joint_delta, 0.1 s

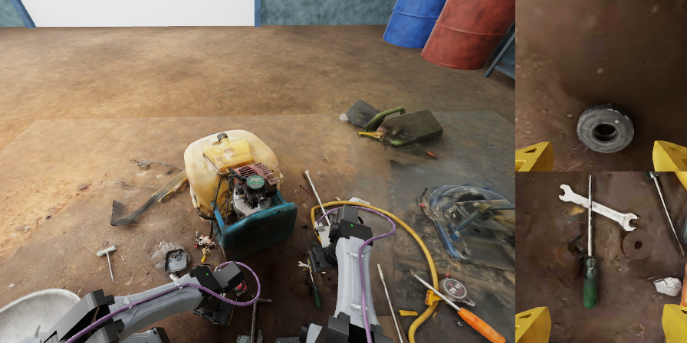R joints -22 70 57 -70 -3 -27, 199 -280 393, 14 1 -99, 9 -100 0, 58. L joints -53 76 36 -51 0 -34, 108 69 282, -1 2 -100, -33 -94 -1, 54. Camera -84 -48 1106, 70 -4 -72, -5 -100 1

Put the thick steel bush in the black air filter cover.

R500500500500500500501 L499498493511503504503
